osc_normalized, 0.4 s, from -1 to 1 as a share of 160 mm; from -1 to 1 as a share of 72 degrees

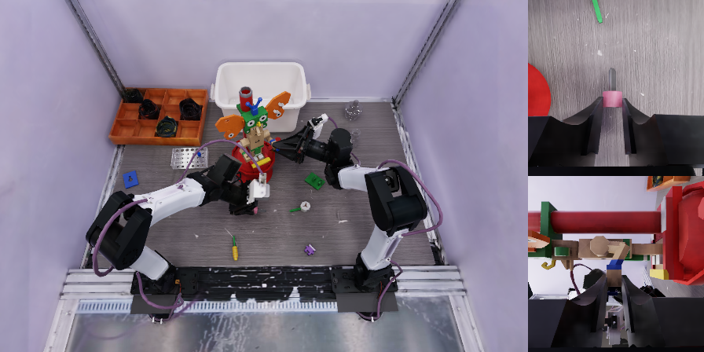R 366 -43 213, 42 91 1, 1 1 -100, 18. L 217 37 73, -2 -73 -69, -100 2 0, 23. Camera -171 7 968, 49 -1 -87, -1 -100 0

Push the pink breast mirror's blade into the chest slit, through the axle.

[0.000, 0.000, 0.000, 0.000, 0.000, 0.000, 1.00, -0.002, 0.001, 0.000, 0.000, 0.000, 0.000, 0.79]
